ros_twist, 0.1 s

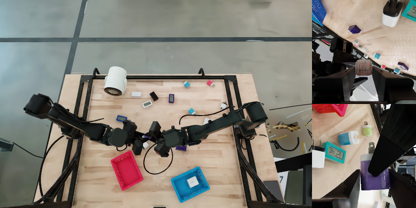R -48 56 131, 20 86 -48, 36 39 85, 28. L -52 70 130, 19 -86 -48, 74 45 -50, 28. Camera -292 21 1027, 43 0 -91, 0 -100 0

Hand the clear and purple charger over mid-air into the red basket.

right_twist: {linear: {x: -0.001, y: -0.012, z: 0.012}, angular: {x: 0.00, y: 0.00, z: 0.00}}
right_gripper: {position: 0.054}
left_twist: {linear: {x: -0.002, y: 0.000, z: 0.010}, angular: {x: -0.04, y: 0.09, z: 0.02}}
left_gripper: {position: 0.000}
